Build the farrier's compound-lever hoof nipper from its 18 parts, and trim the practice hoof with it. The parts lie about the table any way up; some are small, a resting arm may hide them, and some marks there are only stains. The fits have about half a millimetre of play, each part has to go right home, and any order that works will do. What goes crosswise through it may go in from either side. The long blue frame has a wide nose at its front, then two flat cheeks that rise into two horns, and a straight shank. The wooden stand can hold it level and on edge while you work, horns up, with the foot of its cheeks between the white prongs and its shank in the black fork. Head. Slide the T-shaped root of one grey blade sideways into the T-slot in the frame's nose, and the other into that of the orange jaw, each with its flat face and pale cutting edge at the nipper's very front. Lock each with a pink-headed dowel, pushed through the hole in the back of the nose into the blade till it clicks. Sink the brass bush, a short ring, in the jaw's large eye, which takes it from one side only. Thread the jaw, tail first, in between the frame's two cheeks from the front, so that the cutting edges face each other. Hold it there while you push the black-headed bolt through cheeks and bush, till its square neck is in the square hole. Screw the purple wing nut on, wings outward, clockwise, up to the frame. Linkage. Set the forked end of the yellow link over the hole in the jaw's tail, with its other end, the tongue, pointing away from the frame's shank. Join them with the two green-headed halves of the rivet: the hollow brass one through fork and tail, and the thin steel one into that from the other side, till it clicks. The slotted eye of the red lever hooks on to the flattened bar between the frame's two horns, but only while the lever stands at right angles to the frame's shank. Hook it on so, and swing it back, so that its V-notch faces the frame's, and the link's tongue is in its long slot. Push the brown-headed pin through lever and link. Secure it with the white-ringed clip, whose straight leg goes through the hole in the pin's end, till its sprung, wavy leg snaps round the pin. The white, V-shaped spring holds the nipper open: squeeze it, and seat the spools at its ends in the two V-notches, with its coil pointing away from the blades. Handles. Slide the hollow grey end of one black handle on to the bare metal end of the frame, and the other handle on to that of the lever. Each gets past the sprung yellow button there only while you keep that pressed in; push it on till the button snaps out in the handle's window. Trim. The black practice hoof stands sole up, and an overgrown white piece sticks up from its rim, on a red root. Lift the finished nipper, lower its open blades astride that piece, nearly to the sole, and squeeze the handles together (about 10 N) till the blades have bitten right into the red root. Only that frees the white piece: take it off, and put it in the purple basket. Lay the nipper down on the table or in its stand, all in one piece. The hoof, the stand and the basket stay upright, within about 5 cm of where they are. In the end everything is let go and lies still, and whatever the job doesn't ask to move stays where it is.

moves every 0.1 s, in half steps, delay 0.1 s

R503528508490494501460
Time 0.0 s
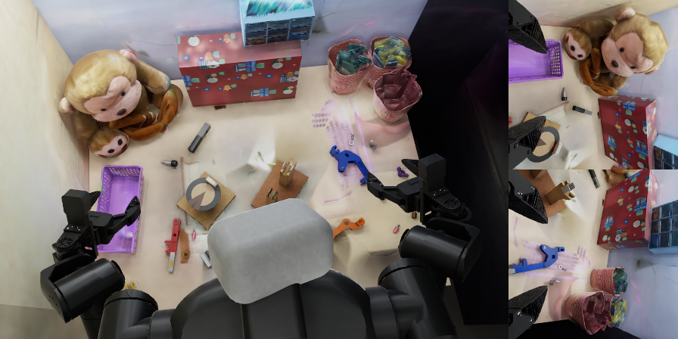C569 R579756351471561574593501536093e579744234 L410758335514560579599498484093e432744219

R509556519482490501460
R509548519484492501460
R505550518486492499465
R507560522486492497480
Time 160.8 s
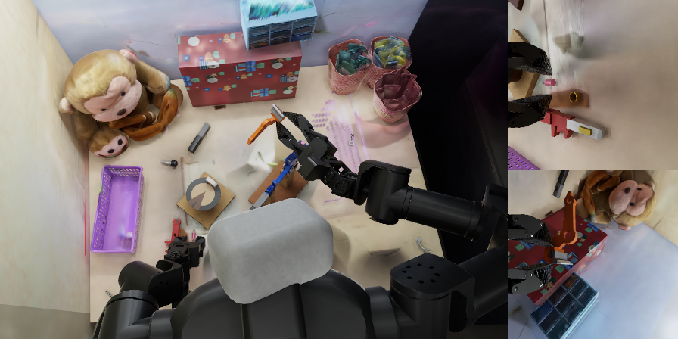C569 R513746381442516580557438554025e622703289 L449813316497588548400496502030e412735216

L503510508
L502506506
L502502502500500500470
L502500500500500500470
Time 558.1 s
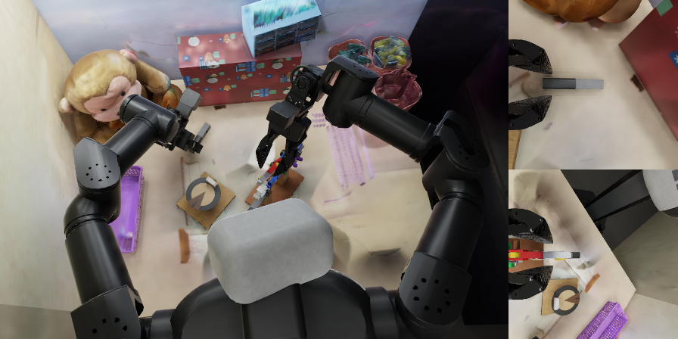C569 R504748343464578448418499557035e592694321 L446808389513596524586501450033e422696311

L500520504
L500516502
L500512502
L498508502
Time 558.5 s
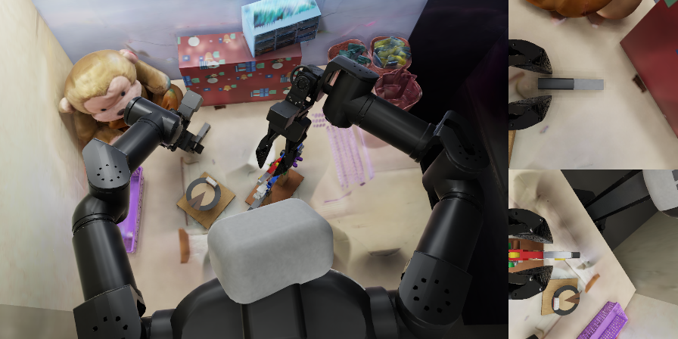C569 R504748343464578448418499557035e592694321 L446812390513596524587501450033e426698311

L498510502
L500512504
L500512502
L500508500
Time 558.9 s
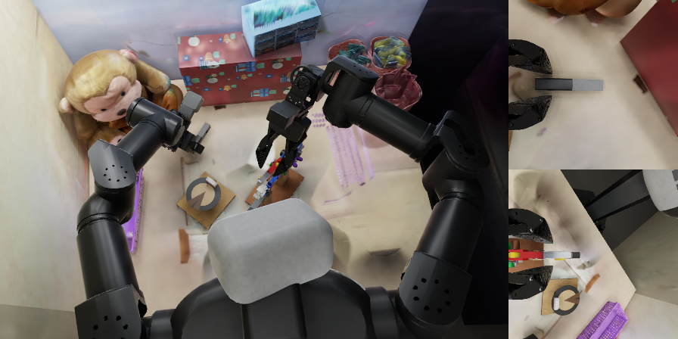C569 R504748343464578448418499557035e592694321 L447813390513596524587501450033e428700312

L498504500500500502466
L498500502500500502466
L498500500500500500476
L496500500500500500481
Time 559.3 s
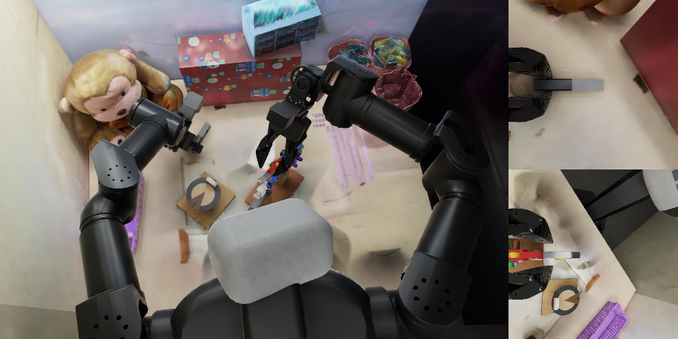C569 R504748343464578448418499557035e592694321 L447814390512596524587501450020e429700312

L496500500500502500481
L498500500500500500481
hold
hold
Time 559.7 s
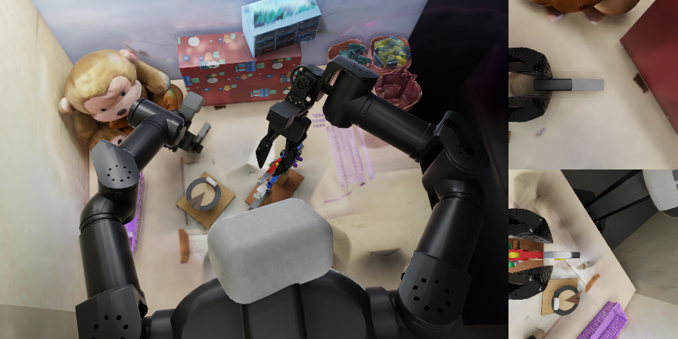C569 R504748343464578448418499557035e592694321 L447814390513596524586501450020e429700312

hold
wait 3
L495462490
L491424481
L510406463492508495490
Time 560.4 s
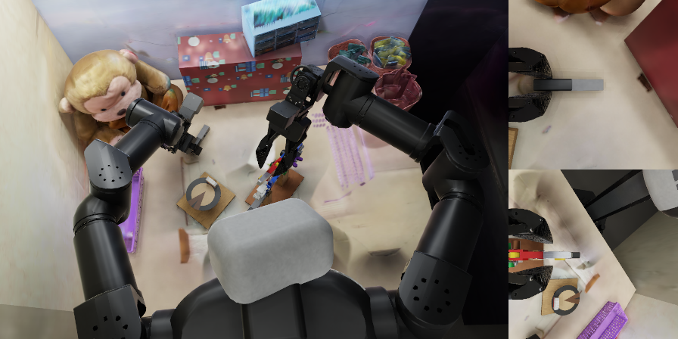C569 R504748343464578448418499557035e592694321 L446811387512597523587501450020e425697311

L540412438481516489490
L553422425475518486490
L545422429477518488490
L541424426477518490490e486466499
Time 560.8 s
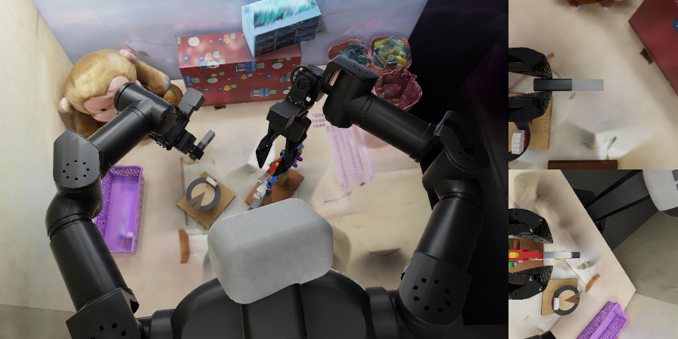C569 R504748343464578448418499557035e592694321 L452794374520598507581488443020e415686310

L543424425477516490490e492468499
L549422427477514486490
L545422429475516486490
L536432436473508484490
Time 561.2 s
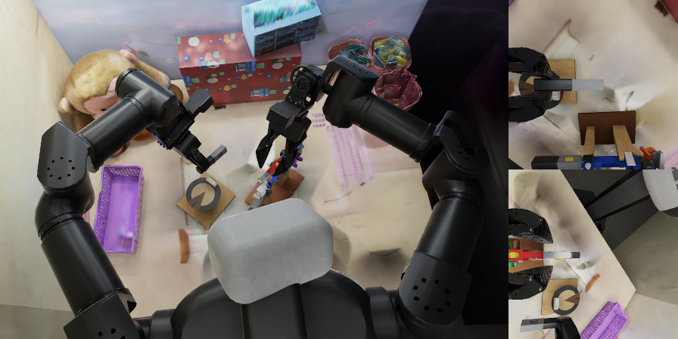C569 R504748343464578448418499557035e592694321 L461779357528595486572470438020e413680310

L530440442473502482490
L521448447473496478490
L517452455473492476490
L511460459473490478490e492480495
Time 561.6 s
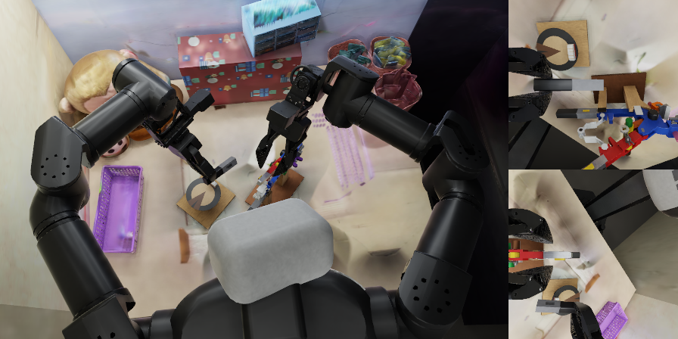C569 R504748343464578448418499557035e592694321 L468767344542585467565447446020e413675310

L510462463473488478490e494480496
L504464464473488480490
L506464464473488478490
L508466466475486478490
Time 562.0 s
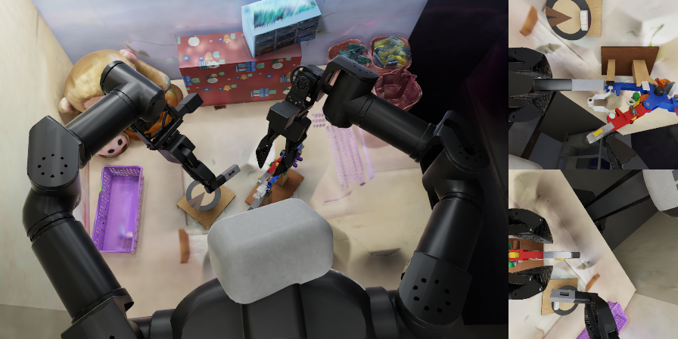C569 R504748343464578448418499557035e592694321 L471758335558568455558427464020e411673309

L508472470473486478490
L507480478473484476490e496508498
L505488486475484478490e500510500
L499492488475484480490
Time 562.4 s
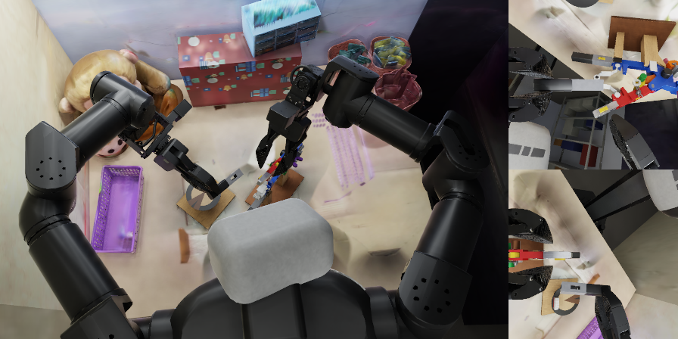C569 R504748343464578448418499557035e592694321 L473752330573548451547413485020e408676308

L507490490475484478490
L507494486475484478490
L505492488475482478490
L505490488473482476490
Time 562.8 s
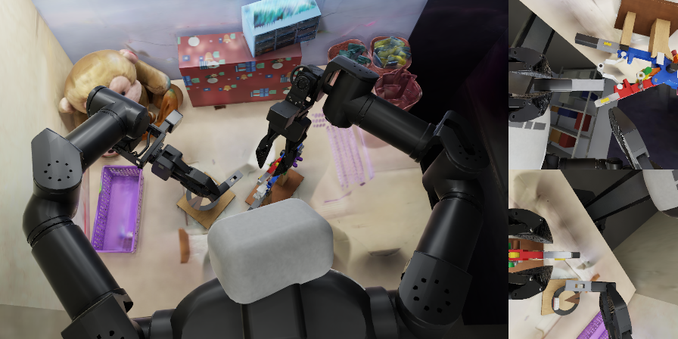C569 R504748343464578448418499557035e592694321 L475749327584526453533406506020e408681307

L505490488473482476490e496526494
L507492490475484478490e498524494
L503496490475484480490
L505494492475482478490
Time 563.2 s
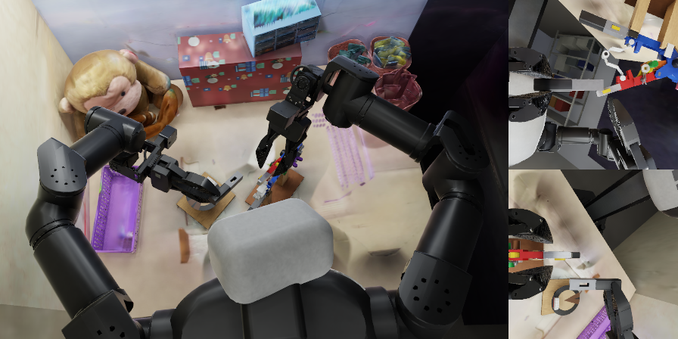C569 R504748343464578448418499557035e592694321 L476745325592503461514405526020e407687305

L502496494475482478490
L504496496475482478490
L506496496473482478490
L504496496473482476490
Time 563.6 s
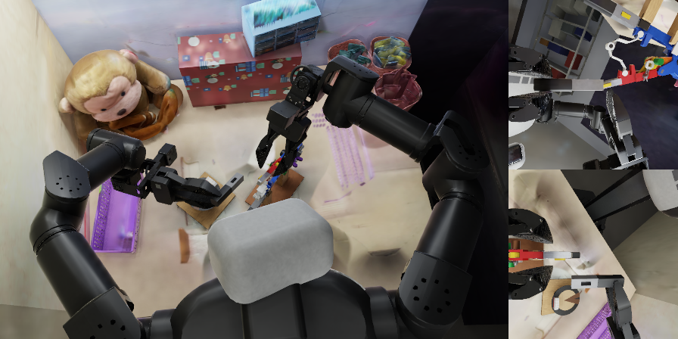C569 R504748343464578448418499557035e592694321 L477743324595482475495410544020e406694302

L504496496475482476490
L504496496475482478490
L504494494475482478490
L504494494475482476490
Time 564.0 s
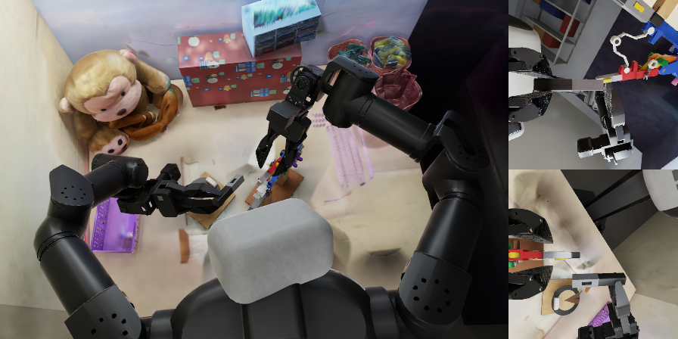C569 R504748343464578448418499557035e592694321 L478742324593464492474422557020e405702299

L504494494473482476490
L506494494473482476490e490546463
L504494494475482476490e489548459
L502494498476480474490
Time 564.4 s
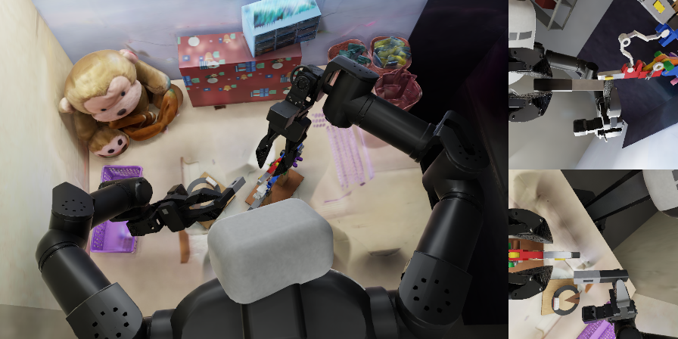C569 R504748343464578448418499557035e592694321 L479740323585449512455439565020e403709293

L504494496475482476490
L506494494475482476490
L505494492475482476490e493538455
L505496492475484476490e493540451
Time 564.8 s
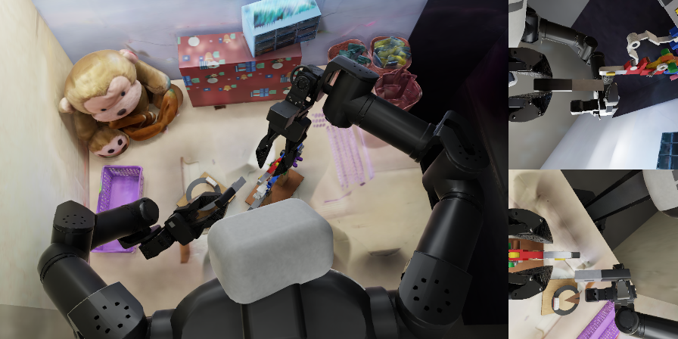C569 R504748343464578448418499557035e592694321 L480739323573439532437460567020e402716287

L500494496473482476490
L504492496475482476490
L505494492475482476490
L507496492473482476490e499534450
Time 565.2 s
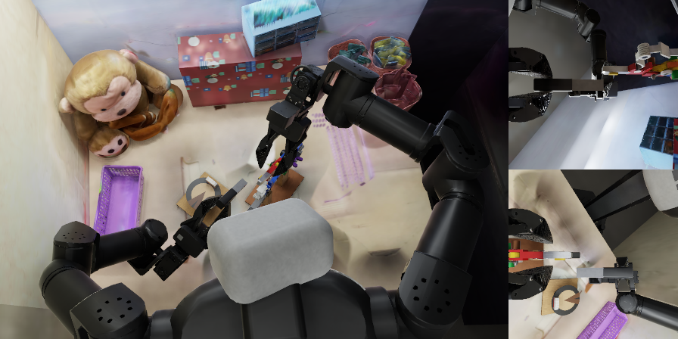C569 R504748343464578448418499557035e592694321 L480737323557436552424484563020e401722279

L507496492473484476490e502536444
L526478494485488485490
L557458494496496496490
L540468495
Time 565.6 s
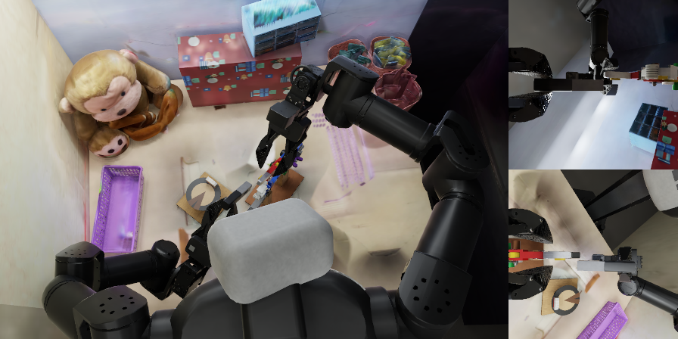C569 R504748343464578448418499557035e592694321 L484734322543438566417502556020e402727272

L514488497
hold
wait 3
R496506496496500502500
R493512492494500504500
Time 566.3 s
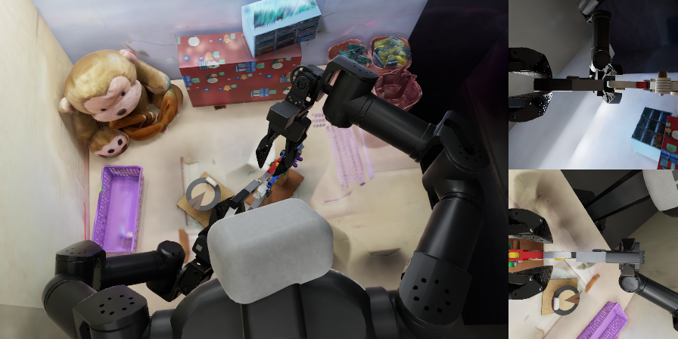C569 R504748343464578448418499557035e592694321 L488732321543438565418502557020e402727272

R493512492494500504500
R493510492
R494510494e500488504
R495510492e500484504
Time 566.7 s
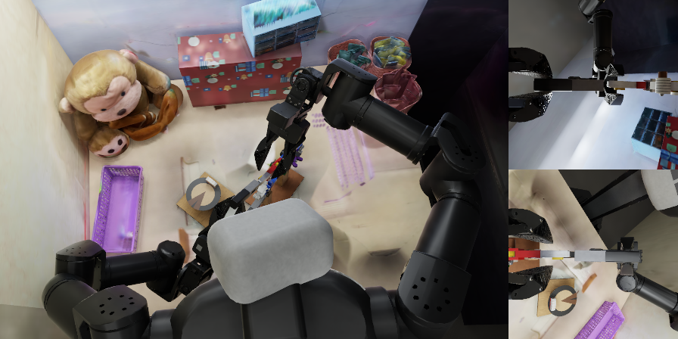C569 R503750341462575446418499557035e592695321 L488732321543438565418502557020e402727272

R500510494
R498508494
R496508494
R498506494
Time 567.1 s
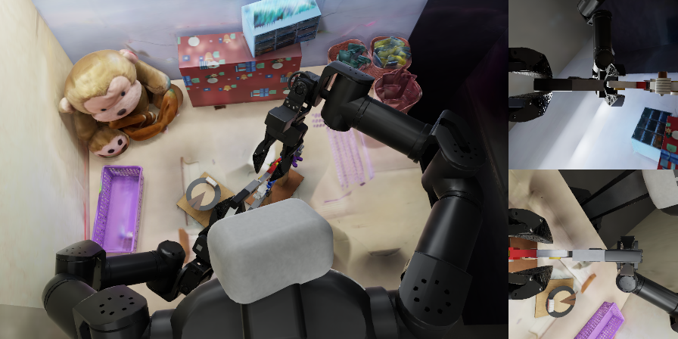C569 R502752341462575446418499557035e592694321 L488732321543438565418502557020e402727272

R500506496500500498465
R500504496500500498465
R500502498500500500475
R500500498500500500489
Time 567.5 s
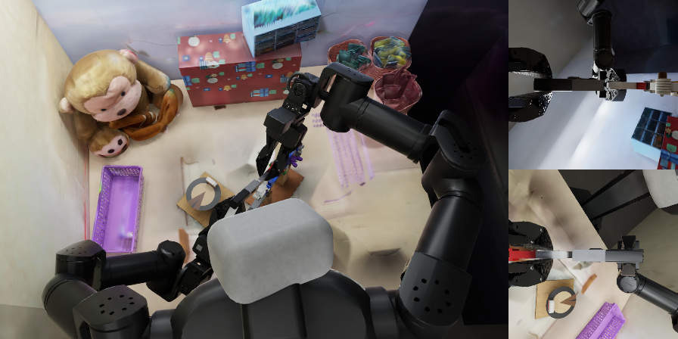C569 R502752340462575446418500557012e592694321 L488732321543438565418502557020e402727272

R500500498500500500489
R498500498500500500489
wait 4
L502504498502500504490
L502508496504502506490
L502508500
L502508504
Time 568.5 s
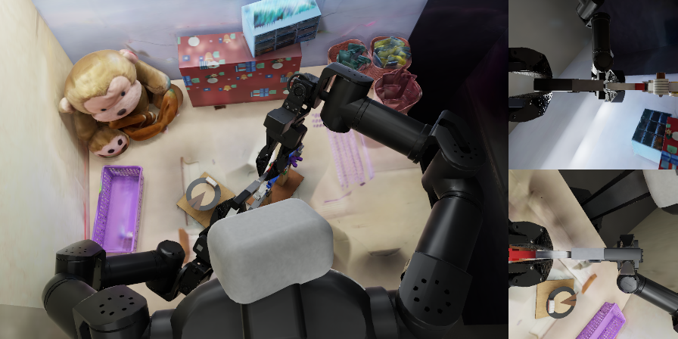C569 R502752340462576446418500557012e592694321 L488732321545438564418499557020e402727273

L502504502
hold
hold
hold
